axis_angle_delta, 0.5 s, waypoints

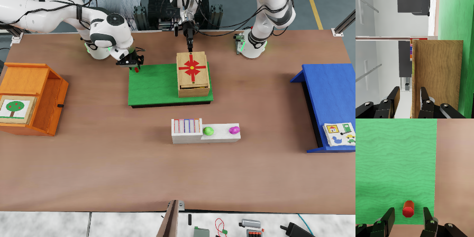R 214 -241 126, -1 -1 -100, 8 -100 1, 49. L 122 94 177, 100 5 0, 0 -1 -100, 36. Camera 853 32 1049, -32 -1 -95, 0 100 -1

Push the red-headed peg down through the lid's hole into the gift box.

right position: -0.1 0.1 -2.1; rotation: 0.39 -0.36 0.85 2.7; gripper: 4.8
left position: 0.2 -0.1 -0.2; rotation: 0.54 -0.20 0.82 0.5; gripper: 3.6
